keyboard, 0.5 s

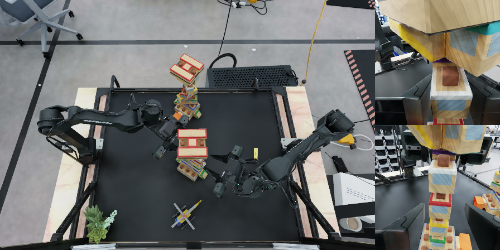R 79 791 208, -85 24 47, 48 -3 88, 45. L -2 771 255, 81 18 -56, -57 0 -82, 31. Camera 1010, 0 91 41, 100 0 0

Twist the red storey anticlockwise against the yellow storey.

R> f10 s6 i1 e4 j2 L> x31
